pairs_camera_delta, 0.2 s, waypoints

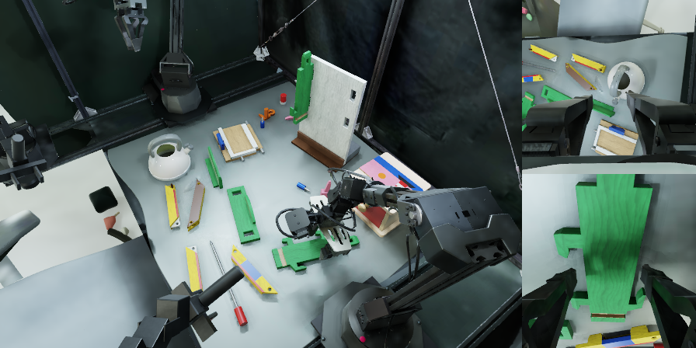R 139 179 861, -24 67 70, 27 74 -62, 61. L -311 -312 840, -8 93 36, -56 -34 76, 34. Camera 794, -1 -65 -76

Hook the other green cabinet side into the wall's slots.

R: position x=-3 y=+10 z=+4 rotation rx=-2.5 ry=+0.1 rz=+0.7 grip=+1 | L: position x=-2 y=+3 z=-3 rotation rx=-0.1 ry=+0.9 rz=+0.7 grip=+1
